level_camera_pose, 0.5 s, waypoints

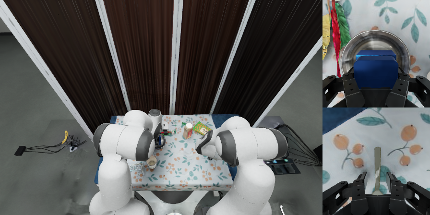R 350 1103 486, 0 100 0, -45 0 -89, 36. L -49 1056 592, -1 100 0, 11 0 -99, 59. Camera 1124, -1 75 66, 100 1 0
R587776371500600500455500411036 L488764398499600500511500401059

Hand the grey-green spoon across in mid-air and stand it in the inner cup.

R588777371500600500455500411036 L488764398499600500511500401020
